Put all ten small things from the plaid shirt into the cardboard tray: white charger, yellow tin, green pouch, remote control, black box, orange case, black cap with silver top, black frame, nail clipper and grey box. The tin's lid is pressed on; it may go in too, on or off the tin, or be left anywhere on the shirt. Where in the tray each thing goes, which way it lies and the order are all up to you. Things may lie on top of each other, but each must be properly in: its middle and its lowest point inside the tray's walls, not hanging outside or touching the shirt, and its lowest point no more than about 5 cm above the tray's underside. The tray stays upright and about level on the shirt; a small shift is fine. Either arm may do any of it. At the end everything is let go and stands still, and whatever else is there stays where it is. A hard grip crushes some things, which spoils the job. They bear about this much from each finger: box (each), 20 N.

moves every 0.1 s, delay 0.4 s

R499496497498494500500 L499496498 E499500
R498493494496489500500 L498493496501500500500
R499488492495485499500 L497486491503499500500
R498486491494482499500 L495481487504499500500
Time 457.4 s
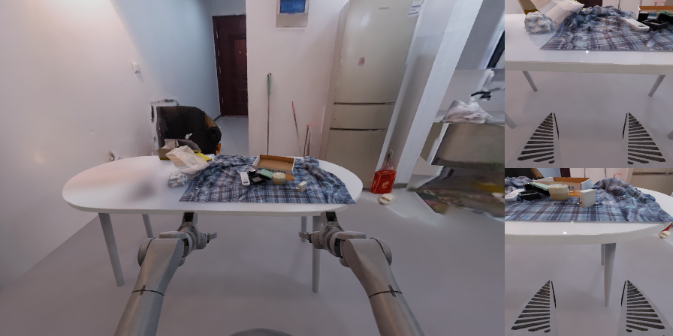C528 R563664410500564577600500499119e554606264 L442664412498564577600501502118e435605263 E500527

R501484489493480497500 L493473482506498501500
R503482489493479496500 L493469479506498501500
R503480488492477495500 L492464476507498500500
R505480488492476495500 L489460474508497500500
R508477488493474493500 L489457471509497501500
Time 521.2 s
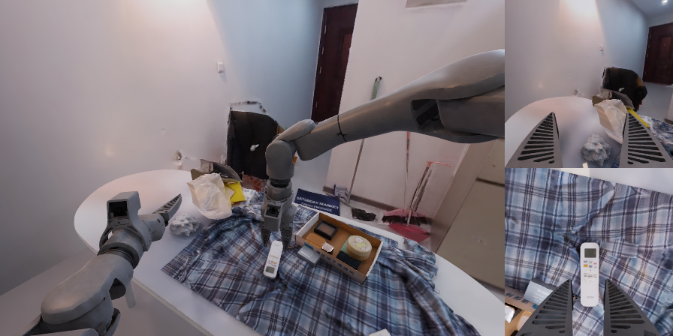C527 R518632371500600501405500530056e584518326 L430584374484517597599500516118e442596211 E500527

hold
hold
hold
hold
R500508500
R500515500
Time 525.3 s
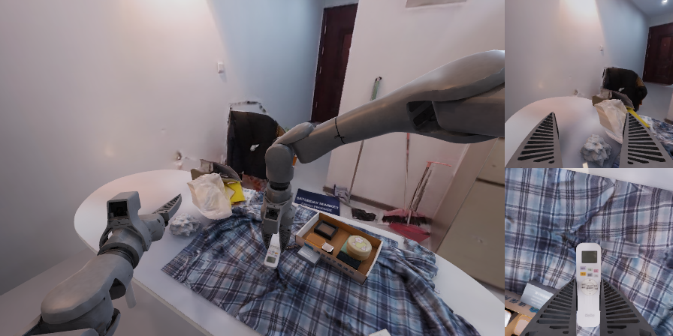C527 R520633372500600501405500532040e585518325 L430584374484517597599500516118e442596211 E500527

R565501532500517500500
R563503529499516500500
R554509524499514499500
R545516520499512499500
R527523510499507500500
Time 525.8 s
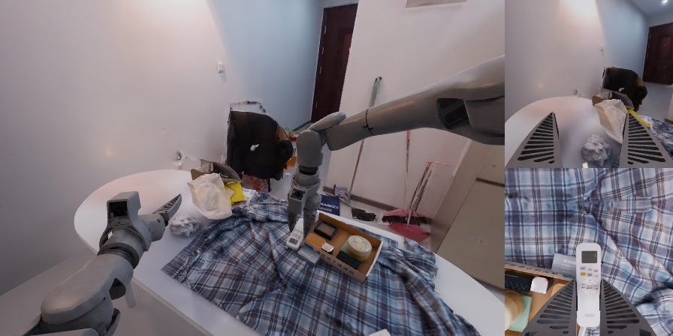C527 R546630388499600502416499555040e593519322 L430584374484517597599500516118e442596211 E500527

R513526503499503500500
R503519499
R502512499
R501506499500499499514e496498502
R501504500500499499511e497495502
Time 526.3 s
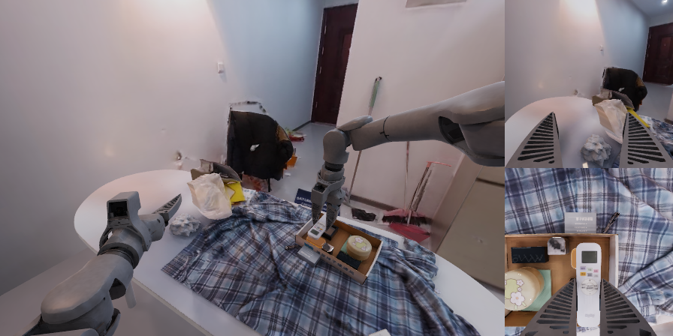C527 R564636397500600501427499568040e595526321 L430584374484517597599500516118e442596211 E500527

R499499501500500500508
R499498502
hold
hold
hold
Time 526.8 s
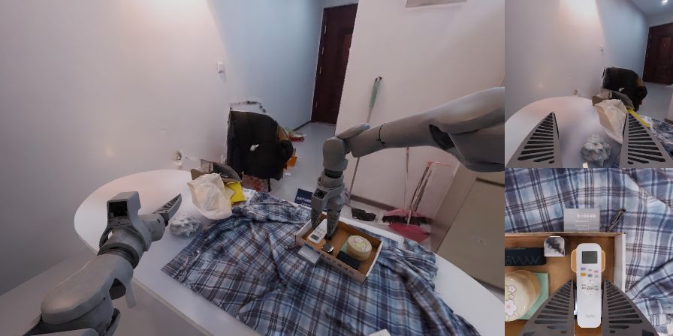C527 R564640396500600500426500568049e594528322 L430584374484517597599500516118e442596211 E500527

hold
R500493499
R499486498500501500500
R486479494500509500478
R475476490500517500478
R463483485500525499490
R456492482501530499500
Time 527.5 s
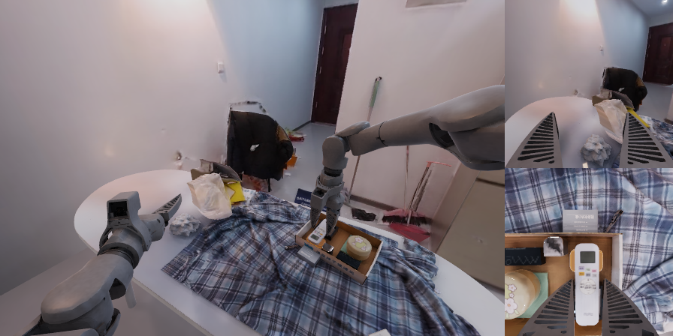C527 R564637396500600500426500568049e594525322 L430584374484517597599500516118e442596211 E500527

R453498480501530499500
R455500481500528499500
R466502485500521499500
R476503489500515499500
R488503493500508499500
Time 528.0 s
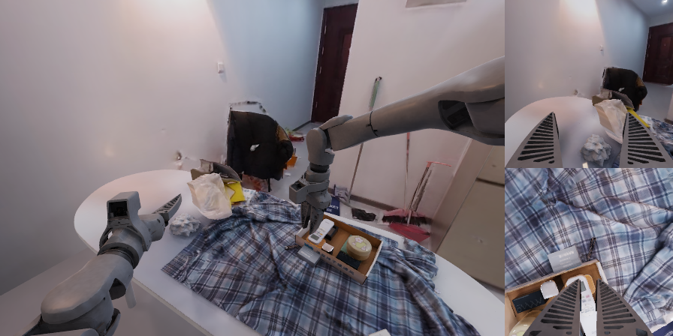C527 R545632387499600500462500592026e592517323 L430584374484517597599500516118e442596211 E500527

R496502497
R499501498
R498501499
R498501499
hold
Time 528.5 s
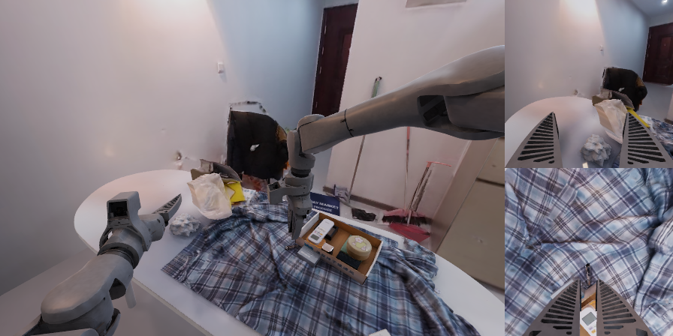C527 R535632383501600500484500599026e586516325 L430584374484517597599500516118e442596211 E500527

hold
hold
R500508500
R500516500
R500525499
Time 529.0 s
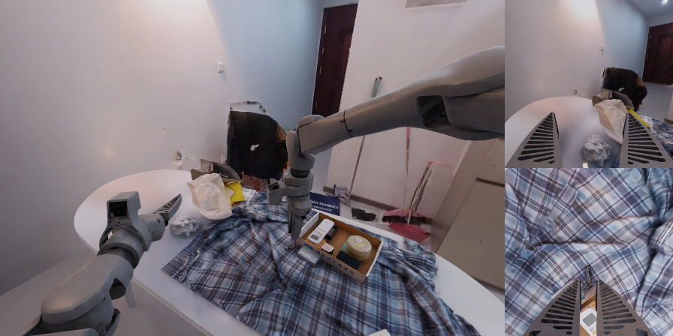C527 R535632383501600500484500599026e586517325 L430584374484517597599500516118e442596211 E500527

R500531499
R501529499
R502525500
R503516501
R503509500
R503504501500498500482
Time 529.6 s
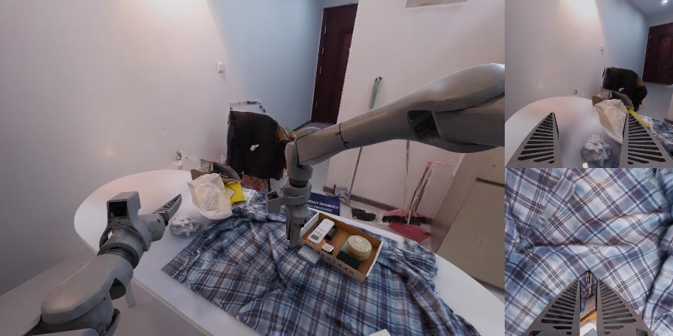C527 R534643382500600500485500599026e585522326 L430584374484517597599500516118e442596211 E500527

R503503501500498500482
R503502501500499499489
R504502501
R504501501
R504501500
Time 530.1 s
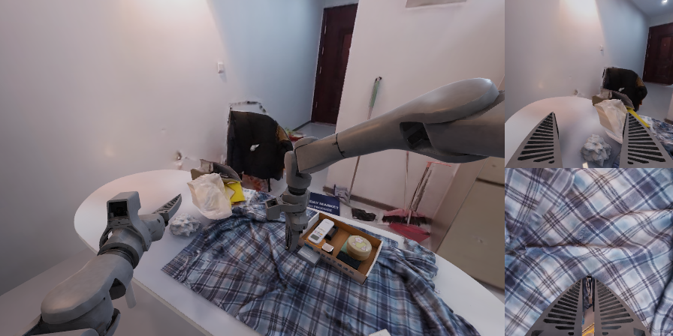C527 R533647383499600500484500599008e584526326 L430584374484517597599500516118e442596211 E500527

R502495499
R500490499
R499480499
R498472499e506487498
R498474500e507489498
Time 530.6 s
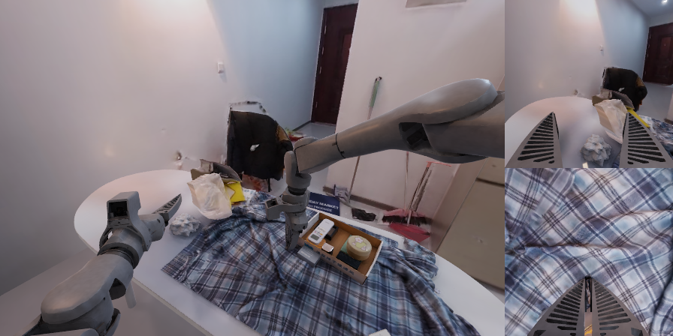C527 R533647382500600500483500599008e584525326 L430584374484517597599500516118e442596211 E500527

R500479502
R500488503
R499493503
R499496502
R499496502
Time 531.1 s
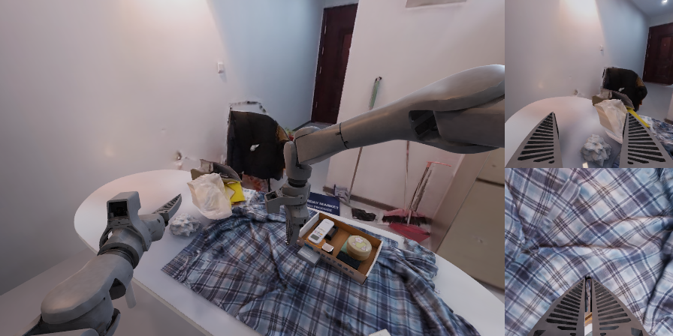C527 R534638381501600499483501599008e585522325 L430584374484517597599500516118e442596211 E500527

R499497502
R499497502
R499498502
R499498501
hold
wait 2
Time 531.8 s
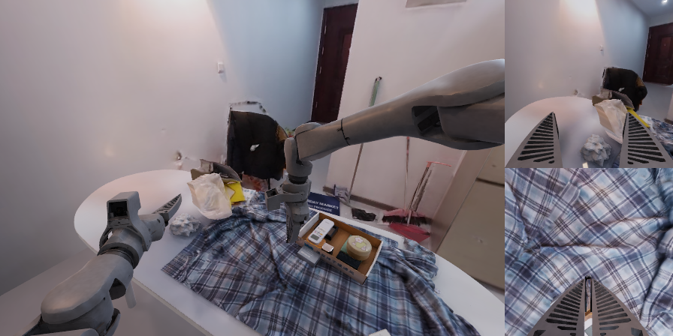C527 R533636381500600499483501599008e586520325 L430584374484517597599500516118e442596211 E500527

hold
R508496502500497500500
R516492503500495500500
R532491506500489500500
R543491508500484501500
R554494510500481501500
R560497512500479501500
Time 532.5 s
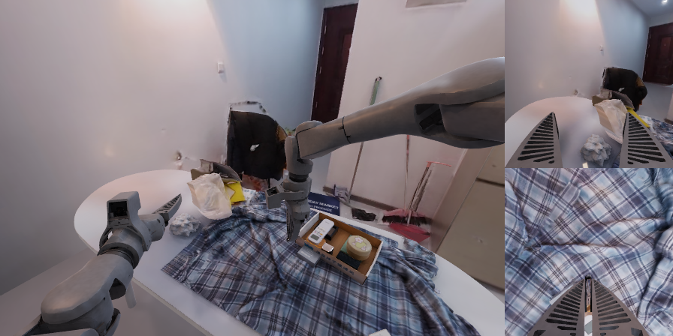C527 R536634383501600500480500598008e589519324 L430584374484517597599500516118e442596211 E500527

R562499512500478501500
R562500511499478501500
R557506509499481500500
R552513506499483500500
R536524502499487500500
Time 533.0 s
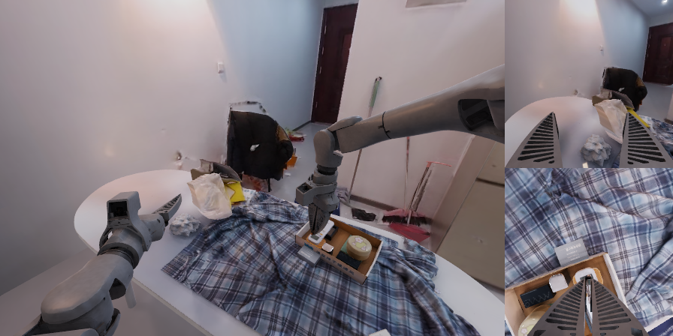C527 R562631389500600501447499585008e600518319 L430584374484517597599500516118e442596211 E500527

R524532499499492500500
R509533496498496500500
R502529496
R498519497
R498511497
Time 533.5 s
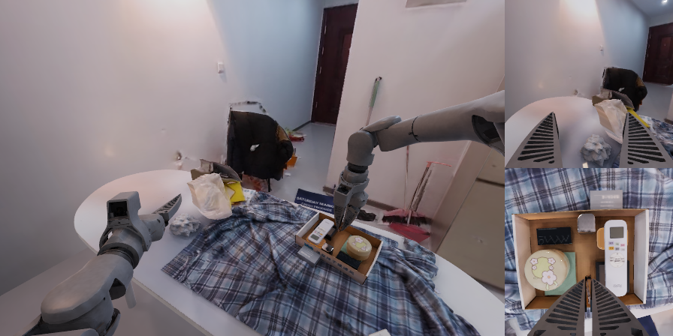C527 R583637394500600502427499569008e604525317 L430584374484517597599500516118e442596211 E500527

R498506498500500501509
R498504498500500501509
R499503498500500501507
R500502499
R500502499
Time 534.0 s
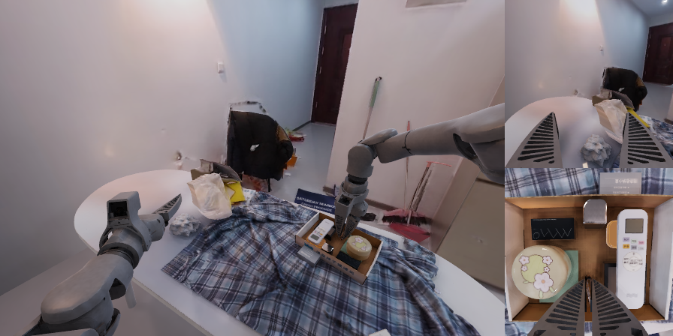C527 R584645394501600501427500568009e601531318 L430584374484517597599500516118e442596211 E500527

R499502498
R500502498
hold
hold
hold
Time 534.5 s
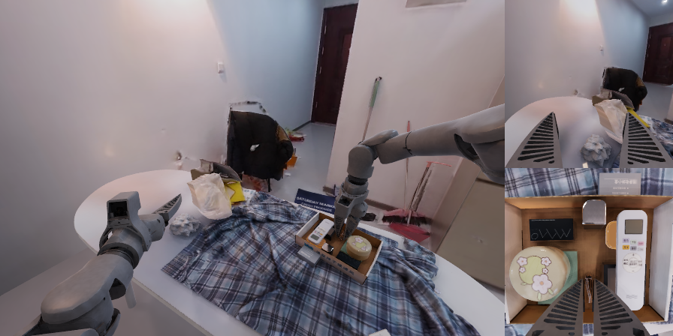C527 R584645393500600501427499568014e602531317 L430584374484517597599500516118e442596211 E500527

R500491500
R500481500
R497467499
R493458498
R477465490500500500540
R464476483500500500540
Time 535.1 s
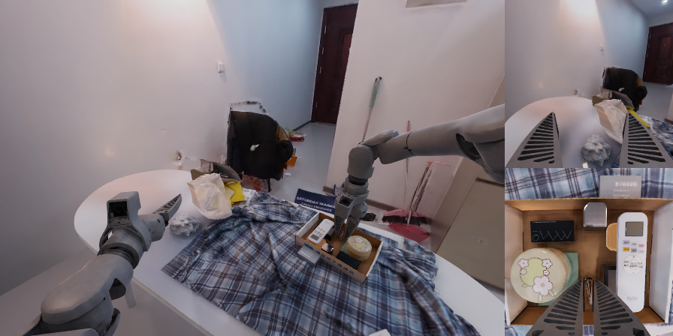C527 R584643393500600500426500567014e603529317 L430584374484517597599500516118e442596211 E500527

R451488475500501500540
R446494472500501500533
R445500470500501500523
R447504472500500500509
R460504478
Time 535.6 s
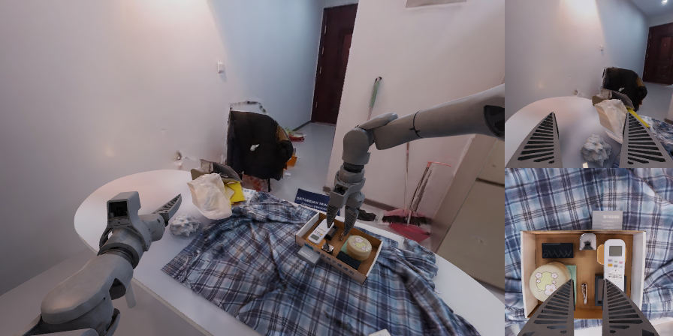C527 R571631386501600500426501568060e606518315 L430584374484517597599500516118e442596211 E500527

R470502485
R484499493
R492498498
R497498500
R497498500
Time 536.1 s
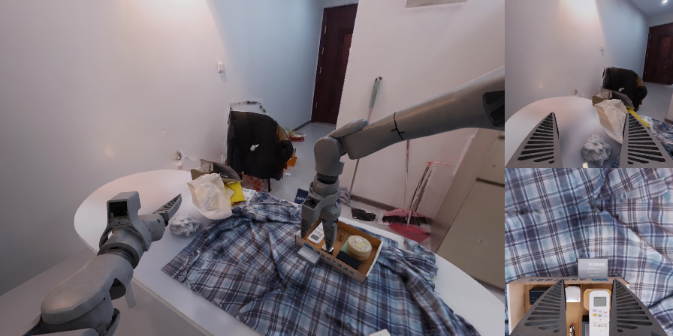C527 R550633374501600500427501568081e604513316 L430584374484517597599500516118e442596211 E500527

R497498500
R497498500
R498498500
R498499500
hold
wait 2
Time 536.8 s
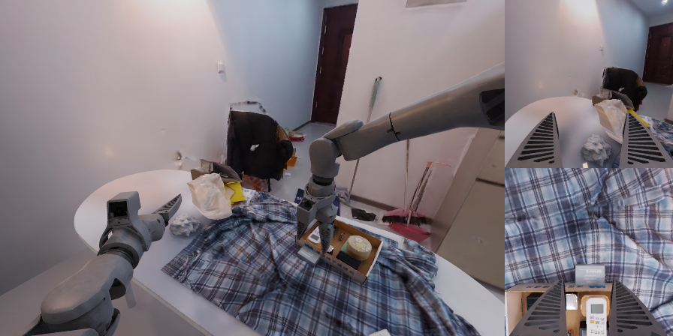C527 R549632373501600500427501568081e603513317 L430584374484517597599500516118e442596211 E500527

hold
R500507500
R500514500
R501524500
R503531500
R504529499
R505525497
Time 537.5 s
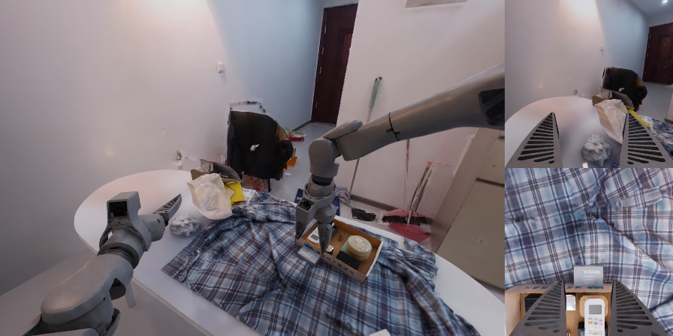C527 R547634373500600500427500568081e602514317 L430584374484517597599500516118e442596211 E500527

R505517498
R505511498
R505506499500500499483
R505505500500500499483
R505504500500500499485
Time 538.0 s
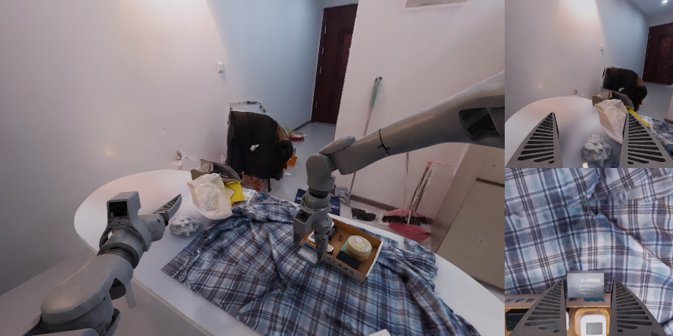C527 R547644373499600500427500568081e600519319 L430584374484517597599500516118e442596211 E500527

R505504499
R504503499
R505503499
R502497498
R500492497
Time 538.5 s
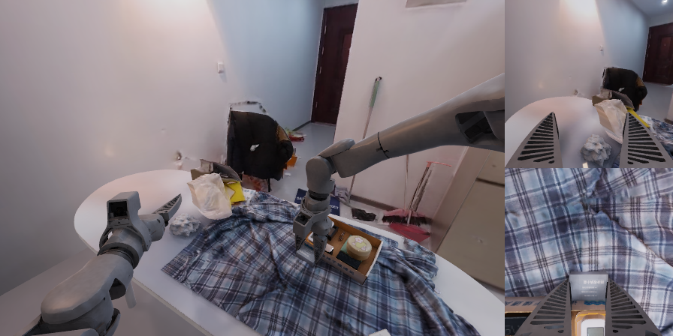C527 R547645373499600500427500568059e600520319 L430584374484517597599500516118e442596211 E500527

R499481497
R498472499
R497473500
R497478501
R497486501
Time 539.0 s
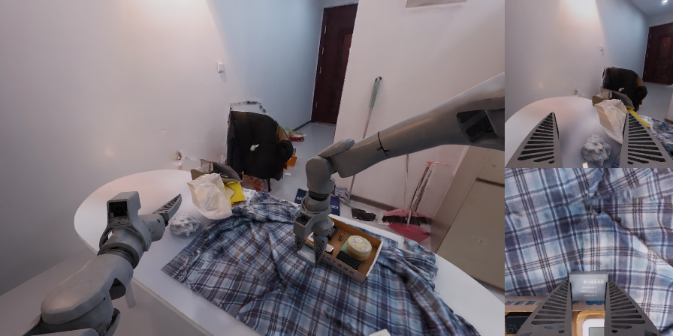C527 R547643372501600500426501568059e601518318 L430584374484517597599500516118e442596211 E500527

R497493501
R497496501
R497497500
R497497500
R497497500
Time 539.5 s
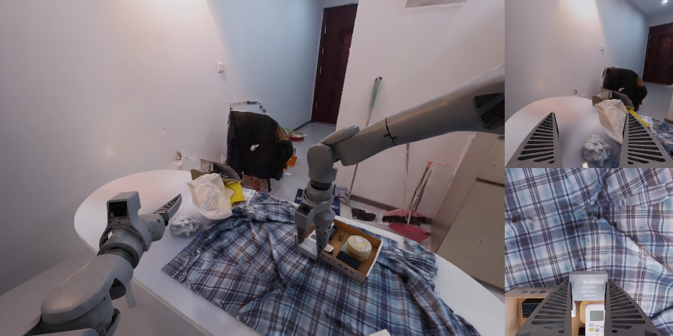C527 R548636372501600500427501568059e602514317 L430584374484517597599500516118e442596211 E500527

R498497500
R498498500
hold
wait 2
R510493498
R520486496
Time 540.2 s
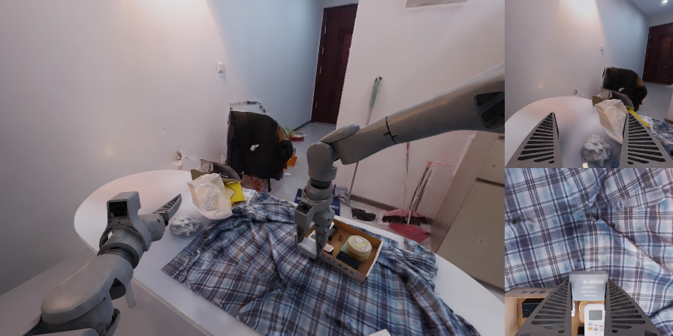C527 R547635372500600500427500568059e604513316 L430584374484517597599500516118e442596211 E500527

R538483492
R551483490
R556489489
R556495489
R545510491
R534520493
R518526496
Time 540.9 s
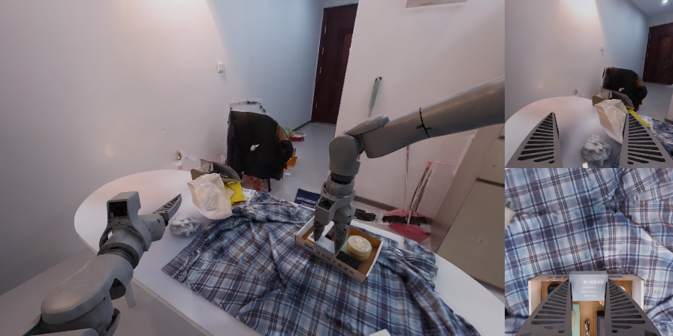C527 R565628368501600500427501568059e613510308 L430584374484517597599500516118e442596211 E500527

R508529496
R503522497
R504514498
R504507499500500499515
R503505499500500500515
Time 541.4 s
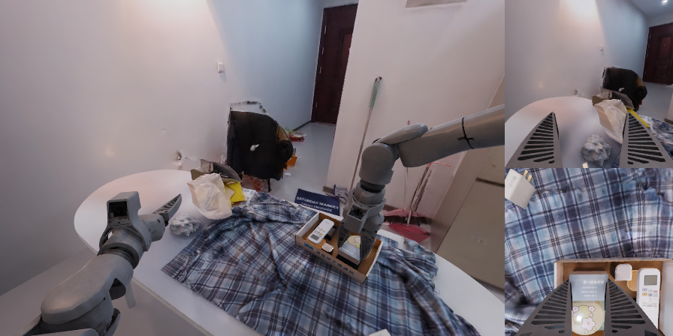C527 R578636366500600500427499568059e620513301 L430584374484517597599500516118e442596211 E500527

R503504499500500500510
R503504499
R503503499
R503503499
R502503499
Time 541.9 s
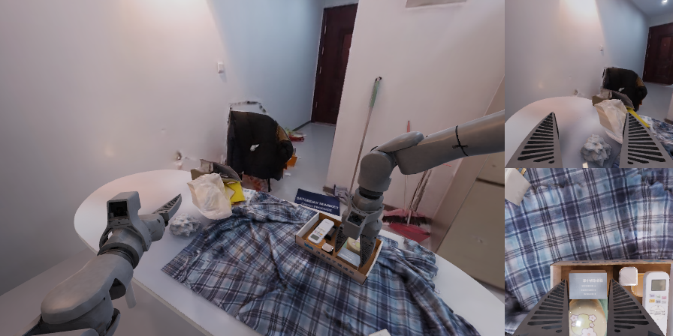C527 R578639366499600500427499569072e620514301 L430584374484517597599500516118e442596211 E500527

R501502499
hold
hold
hold
R500493499
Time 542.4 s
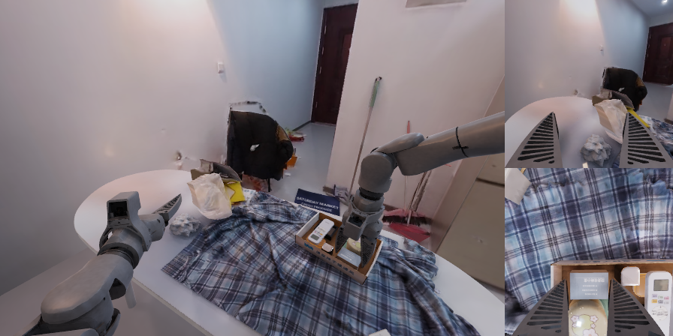C527 R579639365500600500427500569072e620514301 L430584374484517597599500516118e442596211 E500527

R500486499
R498476490501503499467
R496471479501507499467
R493477465501513499483
R492485456501516499505
R490492446502518498500
R488494442502520498500
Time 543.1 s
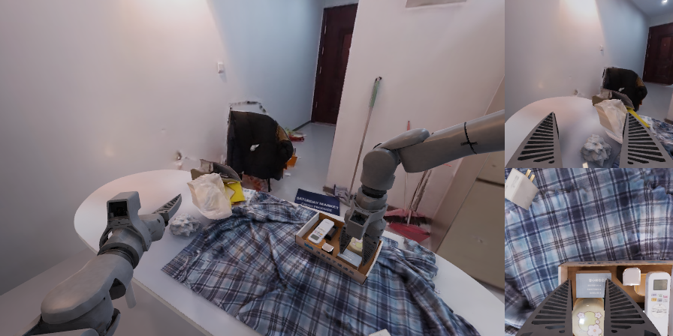C527 R579633360502600500429501571035e623512296 L430584374484517597599500516118e442596211 E500527

R488495440502521498500
R489496440503521498500
R490498445503518498500e507516481
R491501450502516499500
R494503463500512499500
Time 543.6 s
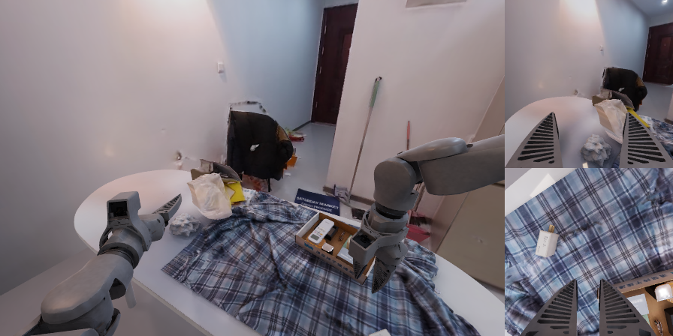C527 R576631332506600500455502589038e630512284 L430584374484517597599500516118e442596211 E500527

R496502472499508499500
R499502484499504500500
R500502491
Re499496502
R499499502e499496504
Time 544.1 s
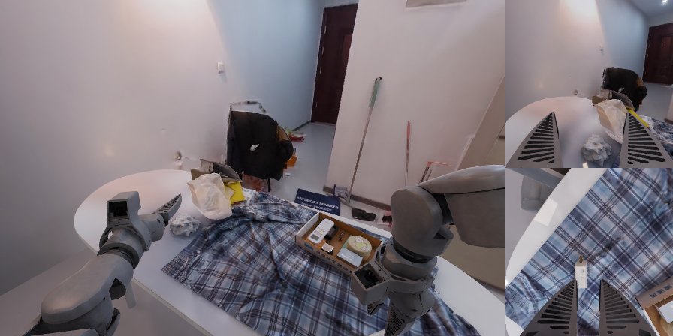C527 R573631312509600503477499597038e632518278 L430584374484517597599500516118e442596211 E500527

hold
hold
hold
hold
hold
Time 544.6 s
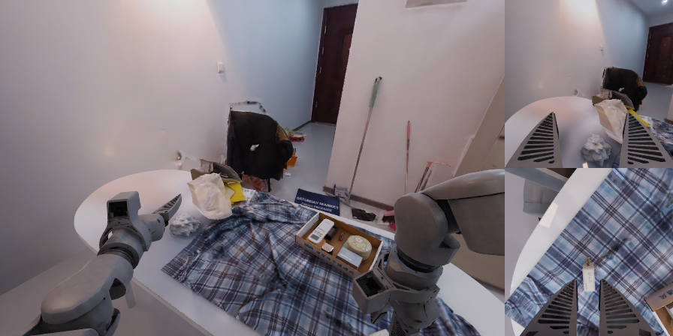C527 R573631310508600502479500598038e632519278 L430584374484517597599500516118e442596211 E500527

hold
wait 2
R501500500500498500500
R501501500500496500500
R501508503501496500500
R502517501501496499500
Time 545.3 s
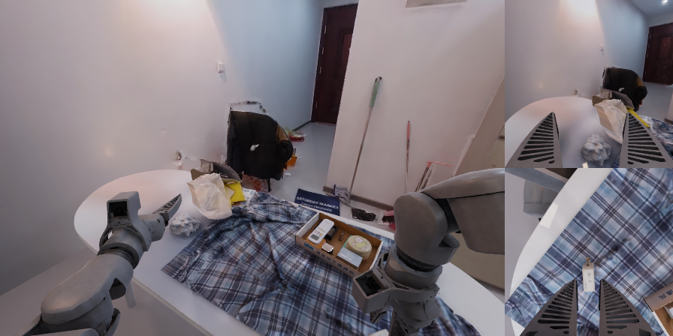C527 R572631310508600502479500598038e632519278 L430584374484517597599500516118e442596211 E500527

R502522498e497500510
R502522497e497501510
R502514497
R501509495
R500504497499500501489
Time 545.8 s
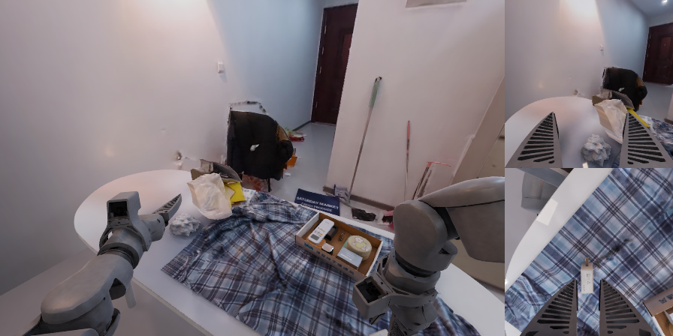C527 R573636311509600504474499597038e632518279 L430584374484517597599500516118e442596211 E500527

R500503497499500501489
R499501500500500500487e499495504
R500501500500500500495e498494506
hold
R502500499
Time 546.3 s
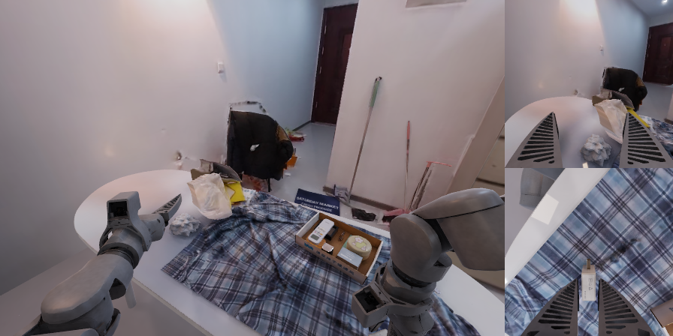C527 R574640310509600503474500597027e631519281 L430584374484517597599500516118e442596211 E500527

R501495499
R500490499
R499480499
R499473499
R498475502e499478495
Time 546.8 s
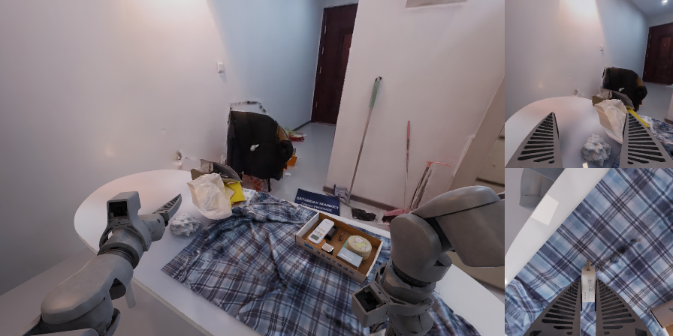C527 R574640311509600503474500597023e631516281 L430584374484517597599500516118e442596211 E500527

R498480503e499480497
R499489503
R499496501
R499500497
R499500497
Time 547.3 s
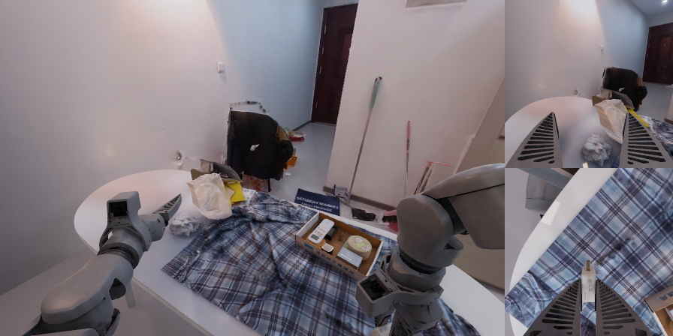C527 R574630310509600502474500597023e631511279 L430584374484517597599500516118e442596211 E500527

R499500497
R499500497
hold
hold
hold
hold
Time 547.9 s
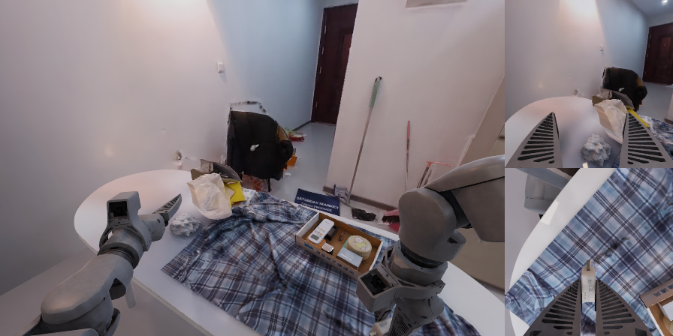C527 R574629311509600503474500597023e631508279 L430584374484517597599500516118e442596211 E500527

R500494507500498500500
R501488514500497500500
R503482531500494500500
R503480544500492501500
R504486560500489501500
R504493568500487501500
R506500569499485501500e489505529
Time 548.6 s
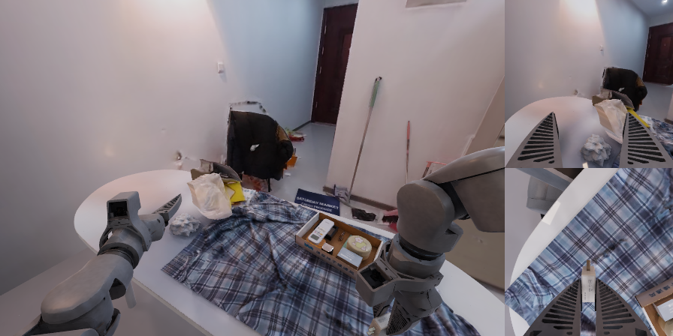C527 R573625314508600501470501595023e630505280 L430584374484517597599500516118e442596211 E500527

R506503569499485501500e486510533
R506505568498486501500
R506505568498485500500
R507505563498485500500
R506506557498487500500
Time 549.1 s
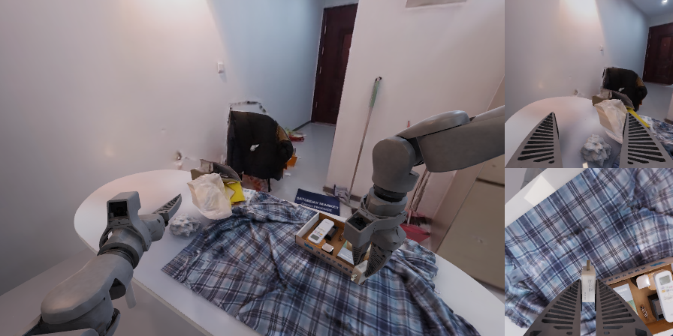C527 R574620348504600503449499586023e624501290 L430584374484517597599500516118e442596211 E500527

R505513547499489500500
R504521539499491500500
R503531523499494500500
R502538512499497499500
R501535503
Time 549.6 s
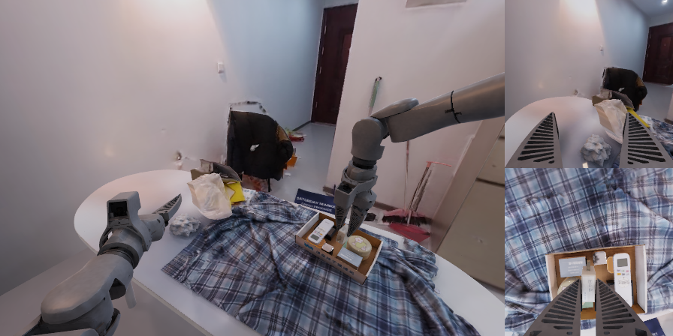C527 R575621379501600503431499572023e614508306 L430584374484517597599500516118e442596211 E500527

R500529501
R500518500
R501510500
R501504501500499500509
R501502501500500500509
